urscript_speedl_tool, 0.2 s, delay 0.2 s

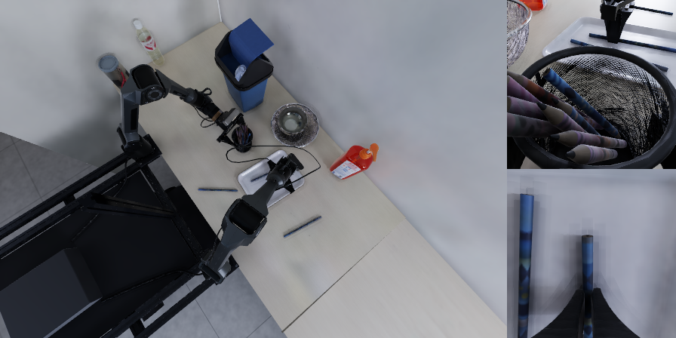R 112 895 191, 1 100 1, 57 0 -82, 7. L -56 844 372, 72 41 -56, -61 0 -79, 86. Camera 911, 0 97 26, 100 0 0

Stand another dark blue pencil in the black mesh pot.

speedl(in_tool([0.006, -0.069, -0.124, 0.20, 0.60, -0.28]), a=5) # right
rq_move(255) # right
speedl(in_tool([0.000, 0.000, 0.000, 0.00, 0.00, 0.00]), a=5) # left
rq_move(77) # left
